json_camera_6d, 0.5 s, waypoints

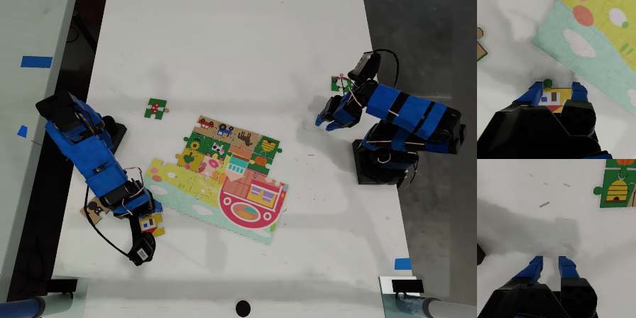R 191 -82 656, -18 24 95, -91 -40 -7, 17. L -192 113 617, 0 37 93, 96 -26 11, 32. Camera 636, 1 -37 -93
{"right": {"position": [0.191, -0.082, 0.656], "rotation": [-0.367, 0.882, -0.295, -0.913, -0.402, -0.067], "gripper": 0.017}, "left": {"position": [-0.192, 0.113, 0.617], "rotation": [-0.278, -0.892, 0.358, 0.961, -0.256, 0.107], "gripper": 0.032}}

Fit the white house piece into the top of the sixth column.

{"right": {"position": [0.191, -0.081, 0.656], "rotation": [-0.370, 0.881, -0.295, -0.911, -0.406, -0.070], "gripper": 0.017}, "left": {"position": [-0.195, 0.113, 0.622], "rotation": [-0.282, -0.888, 0.363, 0.959, -0.261, 0.106], "gripper": 0.027}}
